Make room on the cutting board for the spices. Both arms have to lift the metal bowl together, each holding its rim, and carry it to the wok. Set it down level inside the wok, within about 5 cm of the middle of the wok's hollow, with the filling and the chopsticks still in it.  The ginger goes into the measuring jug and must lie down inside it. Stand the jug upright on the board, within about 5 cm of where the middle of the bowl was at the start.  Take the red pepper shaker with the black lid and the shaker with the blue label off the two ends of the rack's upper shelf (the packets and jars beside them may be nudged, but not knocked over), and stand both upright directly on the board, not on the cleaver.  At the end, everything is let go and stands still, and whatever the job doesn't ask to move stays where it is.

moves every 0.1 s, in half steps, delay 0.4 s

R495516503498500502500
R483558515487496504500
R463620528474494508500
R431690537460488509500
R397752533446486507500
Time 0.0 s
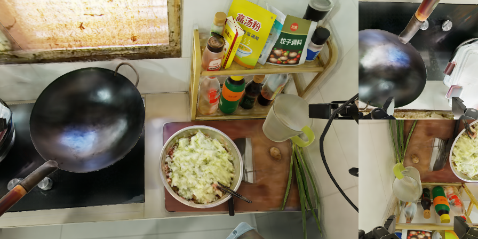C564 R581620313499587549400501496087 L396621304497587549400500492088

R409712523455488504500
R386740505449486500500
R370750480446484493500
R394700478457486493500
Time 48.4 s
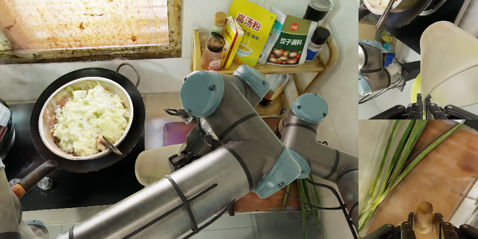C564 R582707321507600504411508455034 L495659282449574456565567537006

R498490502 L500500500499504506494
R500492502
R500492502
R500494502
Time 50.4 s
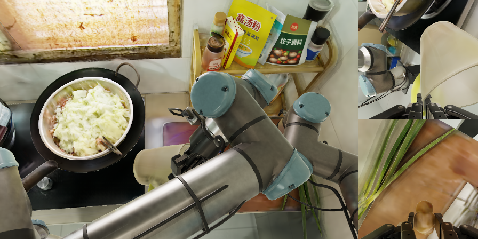C564 R578705318502600502414502449034 L495659282444571457562570535006

R376476404499448567490
R368466407504450572490
R361454410512454575490
R358442417519458578490
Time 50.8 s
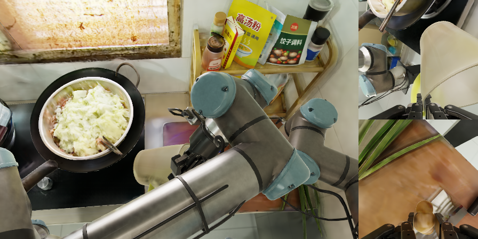C564 R568705309484599494426484434034 L495659282444571457562570535006

R358432427525462579490
R362422438531468578490
R368416451538474575490
R376410463543482572490
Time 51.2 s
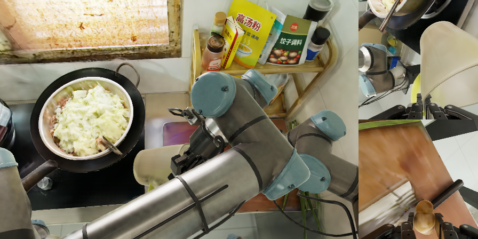C564 R553701297458590489449467421034 L495659282444571457562570535006

R385408474547488569490
R397406487548496565490
R409410497549502559490
R422414505548506551490
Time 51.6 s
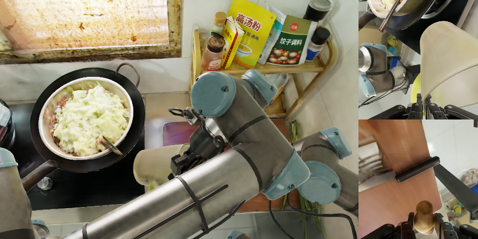C564 R535691289430571491476465410034 L495659282444571457562570535006

R435420511545510544490
R449428516542514538490
R459438517537514531490
R469448517532514526490
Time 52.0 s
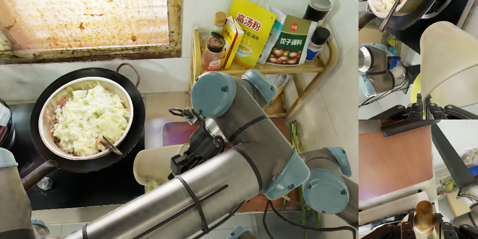C564 R524681287415553500485477404034 L495659282444571457562570535006

R477460516525512518490
R484472511518510513490
R490484509513506508490
R495492505507504505490
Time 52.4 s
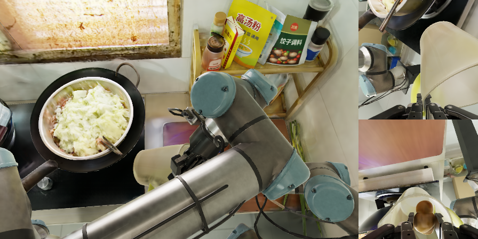C564 R517672289408538512484492402034 L495659282444571457562570535006

R498496502
hold
hold
hold
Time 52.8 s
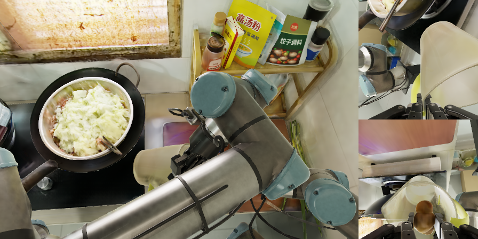C564 R514668290407531519480499402034 L495659282444571457562570535006

hold
hold
hold
hold
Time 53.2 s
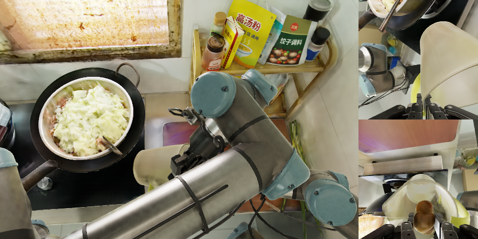C564 R514667290407529520479500402034 L495659282444571457562570535006

hold
R489506502
R481510505
R470516507
R464520508
R460522509
R460520507
R460520507
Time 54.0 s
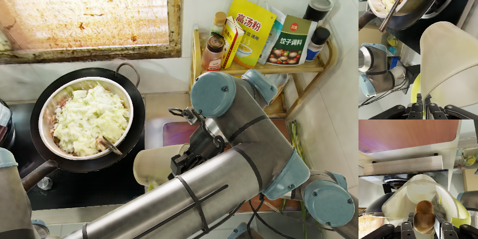C564 R513668291407529520479500402034 L495659282444571457562570535006

R458520507
R458522507
R460520507
R460520507
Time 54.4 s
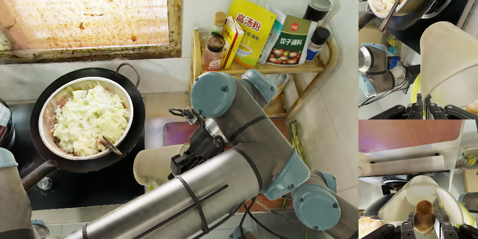C564 R509670292407529520479500402034 L495659282444571457562570535006

R458520507
R458522509
R460520507
R469514505500500500515
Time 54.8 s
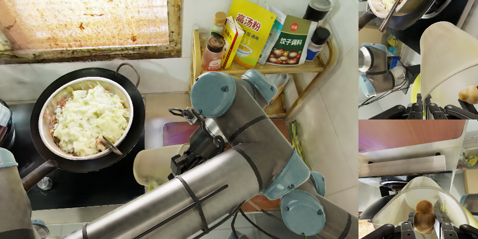C564 R504673293407529520479500402034 L495659282444571457562570535006

R479510503500500500515
R488504502500500500515
R494502501500500500515
R496502499500500500515
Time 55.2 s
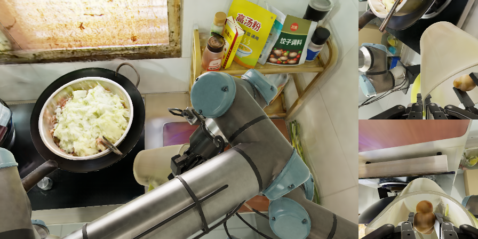C564 R500676294407529520479500402034 L495659282444571457562570535006

R498500500
hold
hold
hold
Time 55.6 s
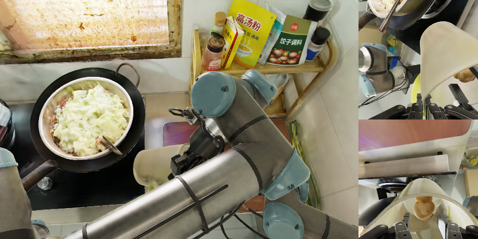C564 R498676294407529520479500402048 L495659282444571457562570535006

hold
hold
hold
hold
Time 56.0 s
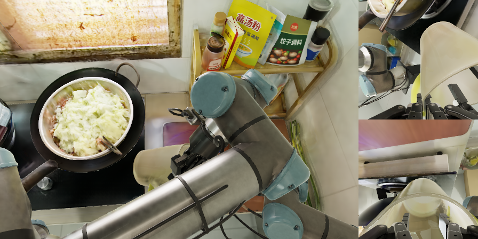C564 R497676294407529520479500402049 L495659282444571457562570535006

R511494498
R521488495
R531484495
R536480494
R540478493
R542478493
R542476493
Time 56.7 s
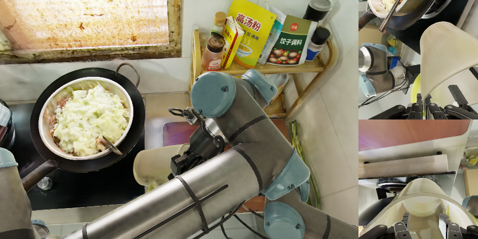C564 R498676294407529520479500402049 L495659282444571457562570535006

R542478493
R540478493 L503510505496500485494
R540478493 L507520509493500468494
R538478492 L510530512492498454494
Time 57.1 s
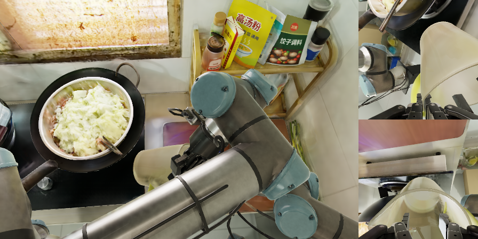C564 R503674293407529520479500402049 L495659282444571457562570535006

R538478492 L512536514489498445494
R539480496500500498507 L515538517488500439494
R538480500500498498507 L515540517486500437494
R534484504507494485507 L515540517487500435494
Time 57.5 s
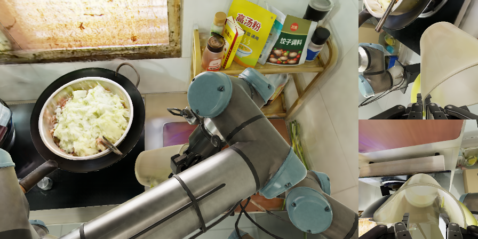C564 R508671292407529520479500402049 L496660283448573456566567534006

R532486505513488474507 L515540517487500435494
R529488509517484462500 L515540517487500435494
R530490513520480455500 L517540517487500435494
R530490517522478451500 L517538517487500435494
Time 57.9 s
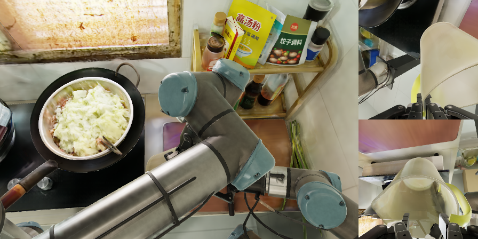C564 R512669291407530520479500402051 L497664285466581452580551531006

R531488519523478447500 L517538517487500435494
R531488521523478447500 L515538517487500435494
R533488522523478447500 L515538517487500435494
R533488522523478447500 L515538519487500435494
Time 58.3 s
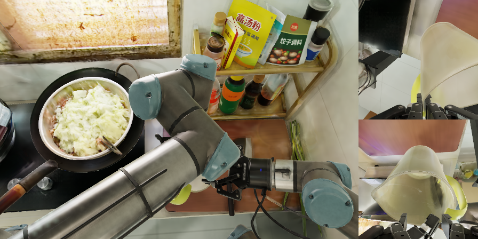C564 R516667292410541517486508401056 L499670287489584447591530529006

R533486522525478447500 L515536519487500435494
R532486524525478447500 L513534516488500439494
R532486524525478447500 L511534516489500443494
R532486524525478447500 L506534513493500468494
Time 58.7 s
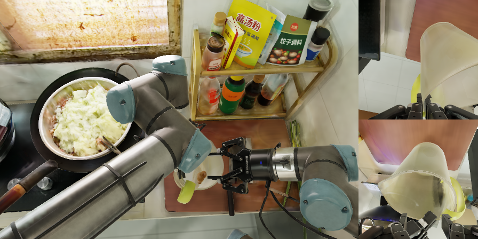C564 R519666294420558513498519402056 L502674289512581442596506528006

R534486524523478447500 L498532510499500492494
R534486524523478447500 L493532507504500515494
R534486524523480447500 L487532506507500530494
R534486524525480447500 L489532502507500530494
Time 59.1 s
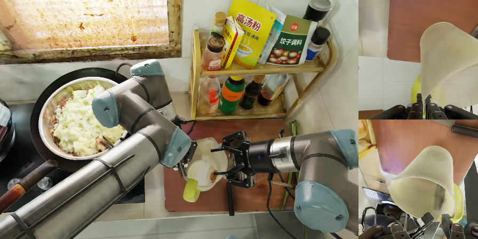C564 R523665297433573512513528405056 L503678291531572438595483528006

R534484524525478447500 L491530503504500523494
R525488520519484461500 L496522501504500515534
R518490515513488472500 L498514500501500508534
R510492510507494483500 L498510500501500504534
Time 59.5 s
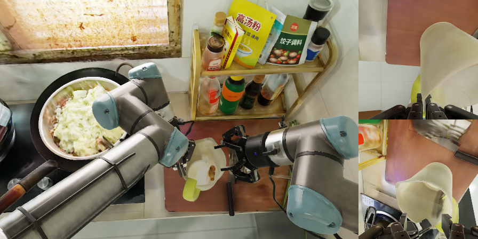C564 R527664299449585514528532410056 L503682292530573439595485528006

R505496507503498492500 L500506500500500502534
R501496504 L500504500500500500524
L500502500500500500509
hold
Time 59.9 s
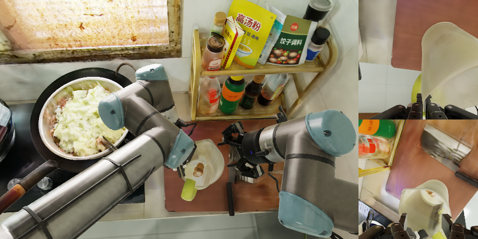C564 R530663301463591518541533415056 L502685292524576440596491528011

hold
hold
hold
hold
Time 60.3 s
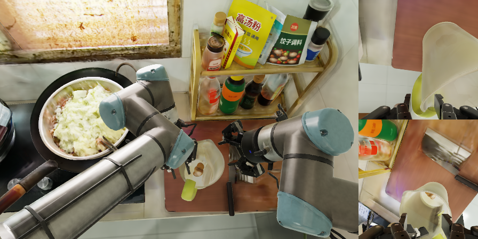C564 R531662302465592519542533416056 L502685292524576440596492528040

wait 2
L500488500
L500478502
L500470502
L499462504
L499462506
L499464506500500500525
L499466506502500500525
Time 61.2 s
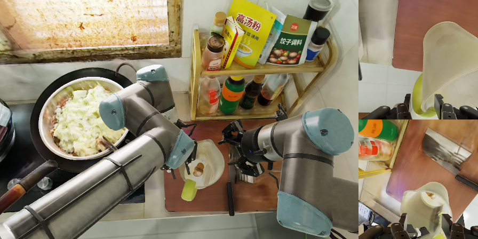C564 R531662302465592519542533415056 L502685292524576440596492528040

L499468506502500500525
L499472506502500500525
L499474506500500500513
L499476506
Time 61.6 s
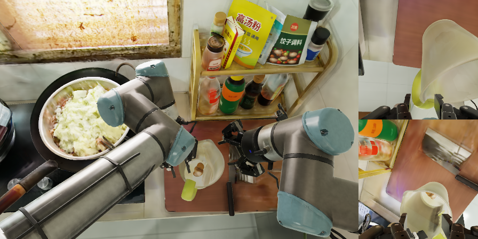C564 R531662302465592519542533415056 L502681292524576440596492528040

L497478506
L497478506
L497480504
L499480504
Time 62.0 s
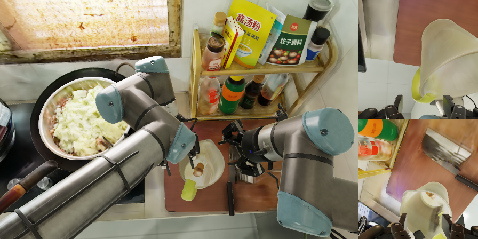C564 R531662302465592519542533416056 L502678293523576440596492528065

L499484504
L499484504
L499486504
L499486504
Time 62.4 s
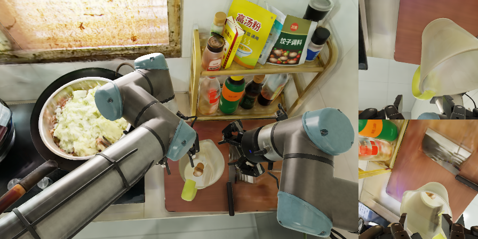C564 R531662302465592519542533416056 L501676293523576439596493528065

L499488504
L499488504
L499488504
L499488504
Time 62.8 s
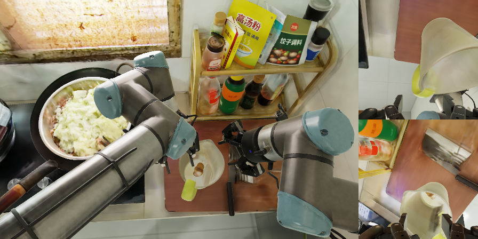C564 R531662302465592519542533416056 L501675293523576439596493528065

L499486504
L499486504
L499486504
L497488504
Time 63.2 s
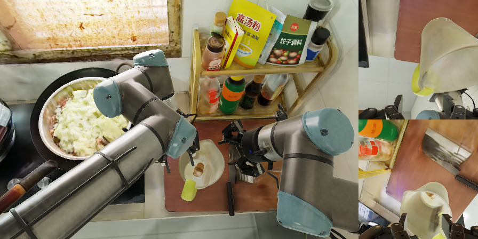C564 R531662302465592519542533416056 L501674294523576439596493528065

L497488504
L497492504
L500492502
L500494502
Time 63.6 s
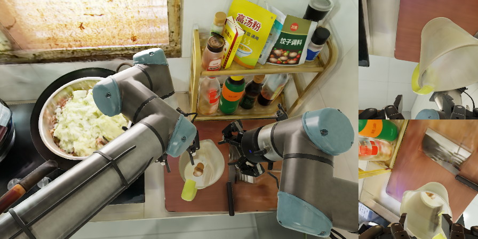C564 R531662302465592519542533415056 L501673294523576439596493528065

L500494502
L500496502
hold
hold
